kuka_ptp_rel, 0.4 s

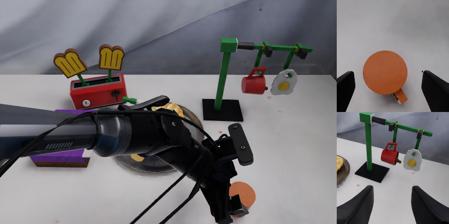R joints -41 54 -24 81 57 -110, 270 -323 243, 91 24 -33, 28 -96 7, 41. L joints -52 116 -75 -54 33 81, 234 -131 81, -2 -65 -76, -100 -1 3, 73. Camera 17 -5 497, 73 0 -68, -1 -100 -1

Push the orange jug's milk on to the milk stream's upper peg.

R: GRIP(42.5)
L: PTP_REL {A1 -0.59, A2 2.04, A3 -0.15, A4 -3.25, A5 -1.63, A6 2.57}
